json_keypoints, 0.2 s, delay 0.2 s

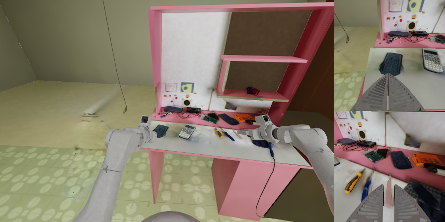R 573 -467 45, 79 18 -59, 22 -98 0, 27. L 520 106 75, 79 -13 -60, -16 -99 0, 0. Base. Camera -116 26 607, 86 -1 -50, -1 -100 0
{"right": {"points": [477.9, -488.1, 116.1, 567.4, -444.1, 45.4, 577.7, -490.0, 45.4]}, "left": {"points": [425.6, 121.7, 146.7, 518.7, 96.3, 74.7, 521.9, 116.1, 74.7]}, "base": [0.0, 0.0, 0.000]}

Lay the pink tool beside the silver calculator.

{"right": {"points": [483.4, -489.7, 110.8, 572.9, -445.3, 40.2, 583.3, -491.8, 40.2]}, "left": {"points": [411.1, 146.7, 146.3, 506.0, 128.0, 74.6, 507.8, 148.0, 74.5]}, "base": [-0.2, -0.1, -0.001]}
